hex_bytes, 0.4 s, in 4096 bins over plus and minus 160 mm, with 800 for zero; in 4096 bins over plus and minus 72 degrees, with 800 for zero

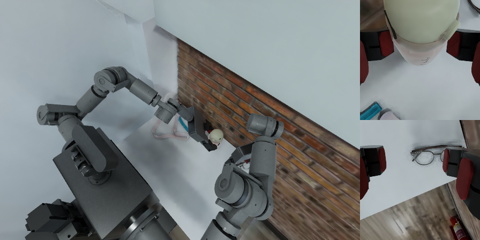R 337 981 312, -1 100 5, 95 0 30, 106. L 215 1012 481, 54 84 -1, -2 0 -100, 74. Camera 1106, 0 85 53, 100 0 0

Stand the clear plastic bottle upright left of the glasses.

80080080080080080000080C7ED8028048037F7528
